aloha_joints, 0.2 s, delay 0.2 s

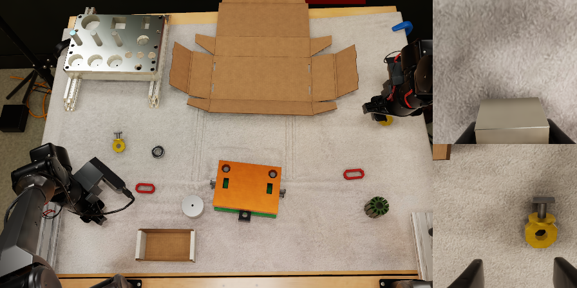R joints -2 101 -71 54 0 -9, 389 -299 76, 18 0 -98, 13 -99 2, 46. L joints 25 81 -35 50 0 63, 196 374 21, -1 0 -100, -64 -77 0, 38. Camera 11 33 853, 37 6 -93, 0 -100 -7
[0.435, 1.419, -0.618, 0.873, -0.005, 1.107, 0.38, -0.034, 1.759, -1.233, 0.947, 0.002, -0.159, 0.46]

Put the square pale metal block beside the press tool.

[0.435, 1.419, -0.618, 0.873, -0.005, 1.107, 0.31, -0.076, 1.864, -1.334, 1.035, -0.012, -0.193, 0.46]
